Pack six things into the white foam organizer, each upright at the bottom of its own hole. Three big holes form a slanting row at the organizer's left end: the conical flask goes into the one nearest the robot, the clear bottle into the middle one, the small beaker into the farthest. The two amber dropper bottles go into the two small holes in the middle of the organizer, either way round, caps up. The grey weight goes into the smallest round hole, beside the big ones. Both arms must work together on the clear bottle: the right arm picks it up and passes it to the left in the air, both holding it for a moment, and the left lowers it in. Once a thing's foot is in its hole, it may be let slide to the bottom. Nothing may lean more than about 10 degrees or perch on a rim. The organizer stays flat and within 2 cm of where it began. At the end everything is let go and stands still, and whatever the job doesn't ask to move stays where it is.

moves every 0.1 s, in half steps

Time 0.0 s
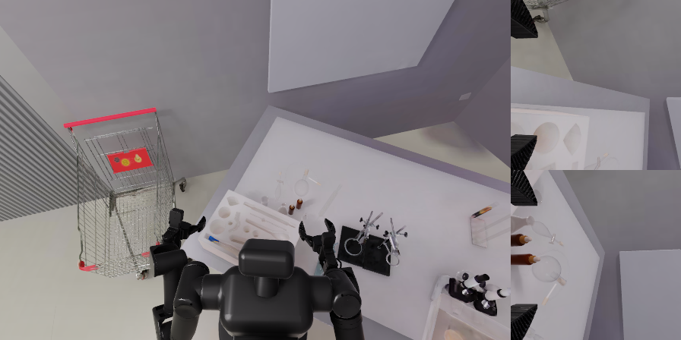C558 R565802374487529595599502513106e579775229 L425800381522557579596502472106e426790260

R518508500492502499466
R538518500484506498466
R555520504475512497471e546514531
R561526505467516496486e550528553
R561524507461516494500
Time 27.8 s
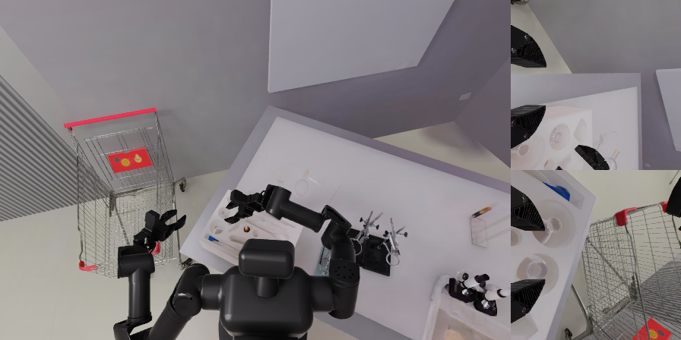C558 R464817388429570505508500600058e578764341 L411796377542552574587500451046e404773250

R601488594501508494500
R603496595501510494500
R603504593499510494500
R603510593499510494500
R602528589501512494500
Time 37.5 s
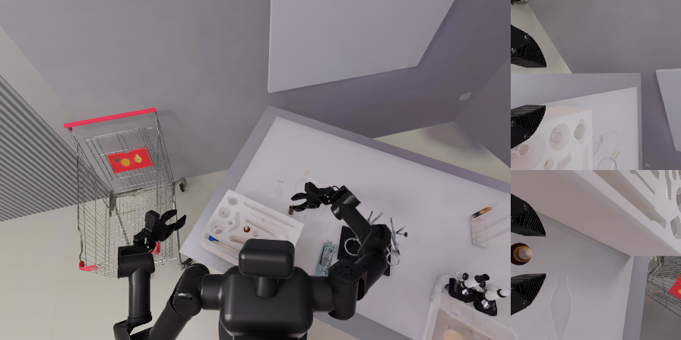C558 R547840410428568514519500598044e610762324 L411796377542552574587500451046e404773250

R501578494
R502568496
R502556498
R502532500500500500474
R502512500500500500474
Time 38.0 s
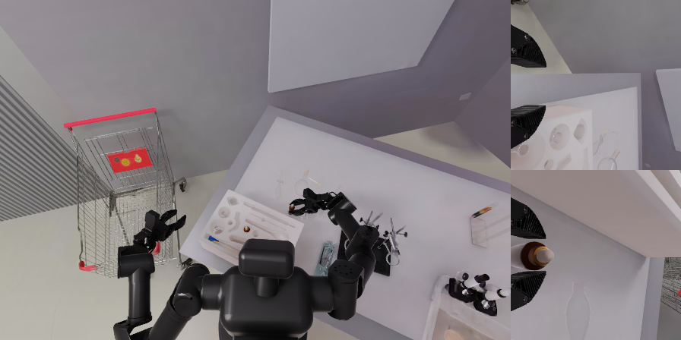C558 R547855410428568514519500598034e600768327 L411796377542552574587500451046e404773250

R502502500500500500480
R500500500500500500489
R500500500500500500489
R500500500500500500489
R498476500
R494450503500498498490
R484410504
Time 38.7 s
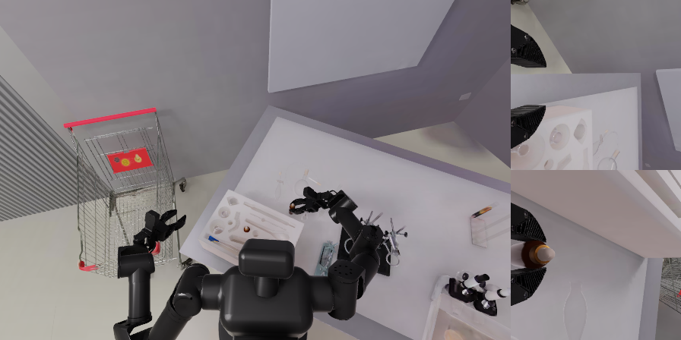C558 R547849409429569513519501598030e605765326 L411796377542552574587500451046e404773250

R474382503502496500490
R465370492502494500490
R456370487504494498490e542464483
R442380470504494498490e533472484
R431388455502494498490
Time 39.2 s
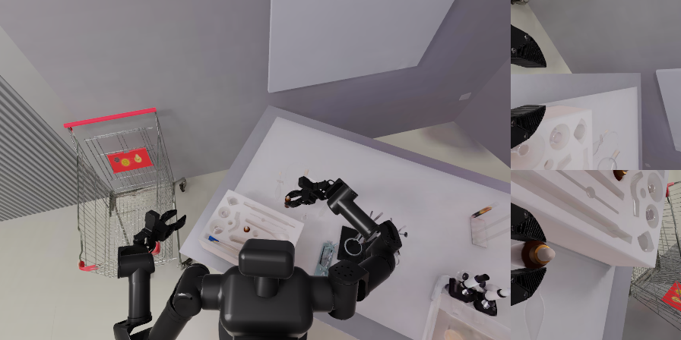C558 R537820405430571511517501599030e616756322 L411796377542552574587500451046e404773250

R421416436502494496490
R412430429504494496490
R408456413499494494490
R406468412501494494490
R403480408501494494490
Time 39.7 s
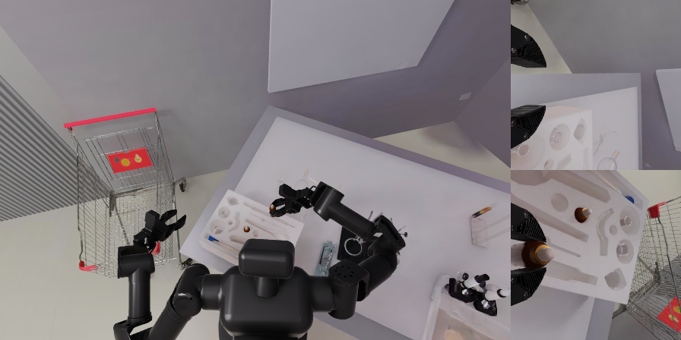C558 R515808385435575509514500599030e616754323 L411796377542552574587500451046e404773250

R403488406499494494490
R410504409499494492490e444550522
R414516415499494492490e434556519
R437522434500494496490
R459524456500496496490
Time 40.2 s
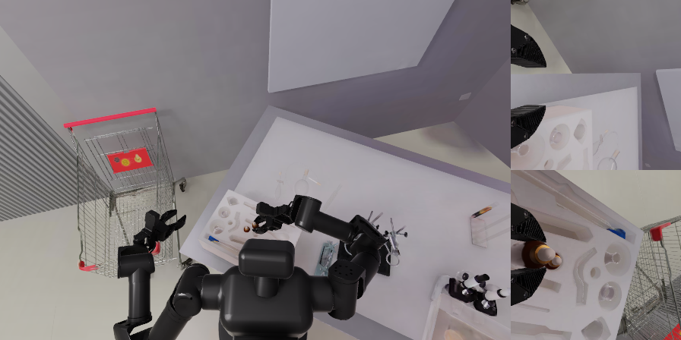C558 R497812366440580507511500599030e604763328 L411796377542552574587500451046e404773250

R484516482
R491502489
hold
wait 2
R498502502
R496506504
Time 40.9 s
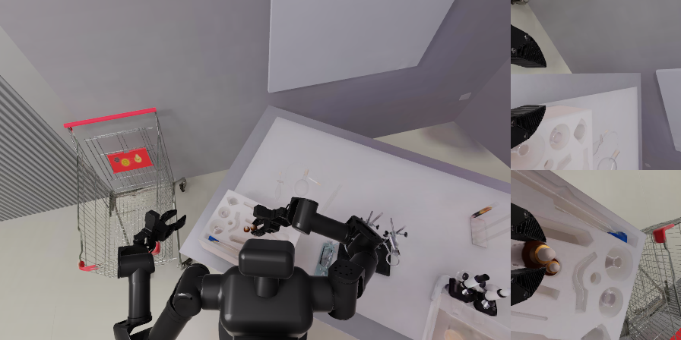C558 R495813365440580507511500599030e602765328 L411796377542552574587500451046e404773250

R498510502
R498510500
R500508500
R502510500
R500508500e506490503
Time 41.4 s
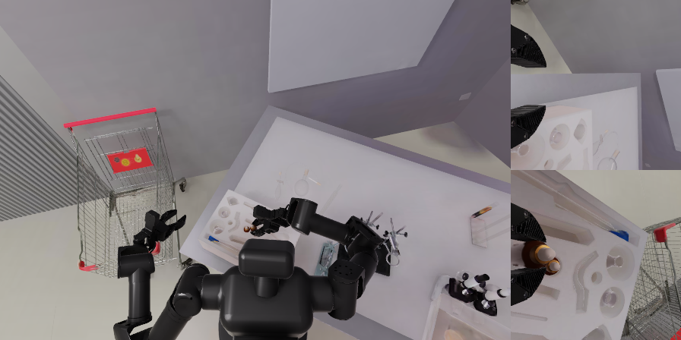C558 R494815365440580507511500599030e602765328 L411796377542552574587499451046e404773250

R498508498e505490506
R500504504500500502490
R500506502500500504490
R504508502501500506490
R506510497499500508490
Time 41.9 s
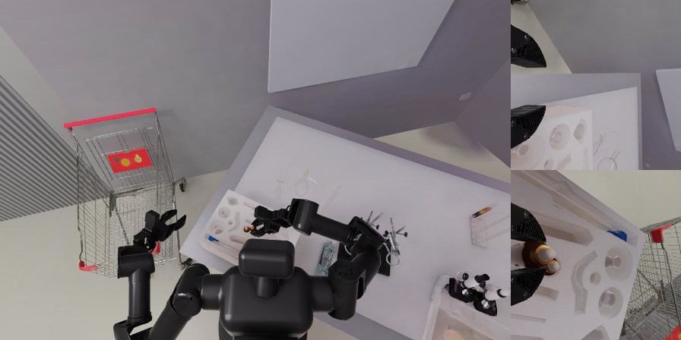C558 R494816365437577507510500599030e605764326 L411796377542552574587499451046e404773250

R508514497501500510490
R508516497501500512490
R506512497499500508490
R506514497499500506490
R506512499501500508490
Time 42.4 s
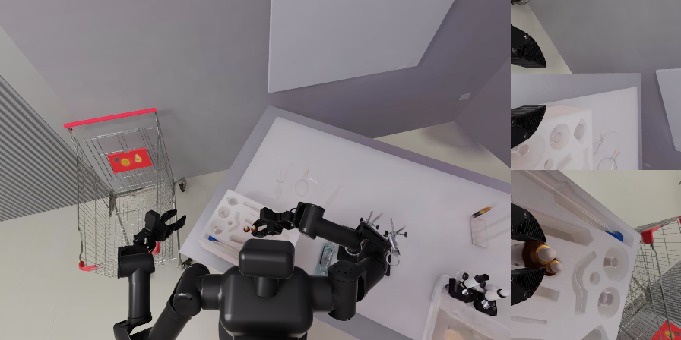C558 R495818365431572507510500599030e610765321 L411796377542552574587499451046e404773250

R508514497501500506490
R506516497499500506490
R504516498499500506490
R506516499
R504514498
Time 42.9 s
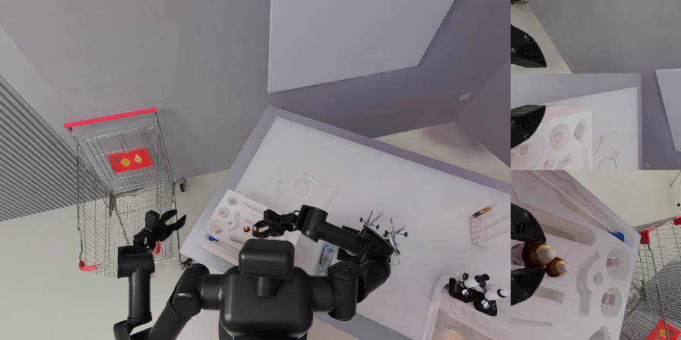C558 R496821365427568507510500599030e613765317 L411796377542552574587499451046e404773250

R500514500
R502514500
R500508498500500500514
R500504498500500500512
R500502498500500500509
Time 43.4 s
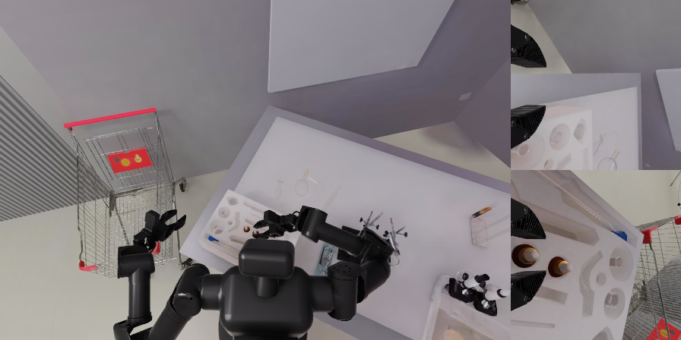C558 R496823365427568508510500599038e613766316 L411796377542552574587499451046e404773250

hold
hold
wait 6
R517480492500502502500
R533460484
R569462468502504504500
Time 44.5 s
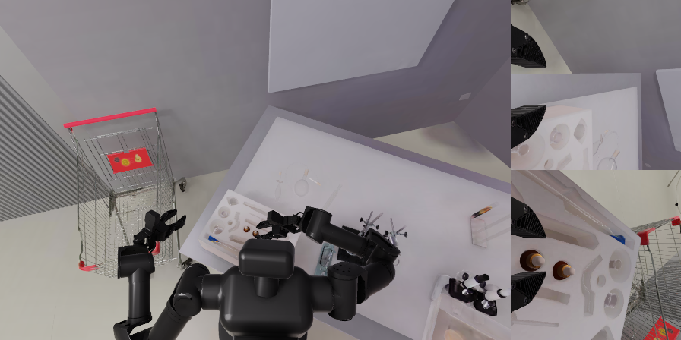C558 R501818362426567508511500599040e618761312 L411796377542552574587499451046e404773250

R597470451503504506500
R618492437498504504500
R620502435
R622516436498504498500
R622518438498506498500
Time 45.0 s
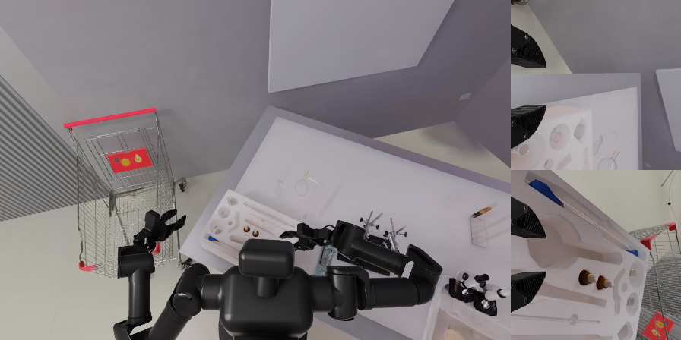C558 R527816349424564511514499599040e636739291 L411796377542552574587499451046e404773250

R624524438498506496500
R630530442497506492500
R629532444495508490500
R629534446495508490500
R629534448495508489500e492432499
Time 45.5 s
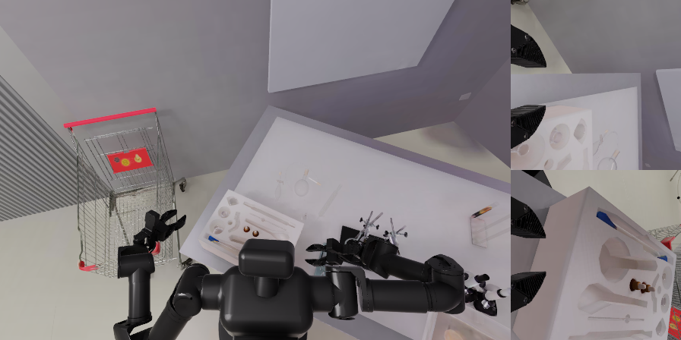C558 R561822334428568515520499598040e638714281 L411796377542552574587499451046e404773250

R631534448495508487500e492444505
R629538446495506487500
R627540450497508488500
R628546454497510488500
R626552456495510489500
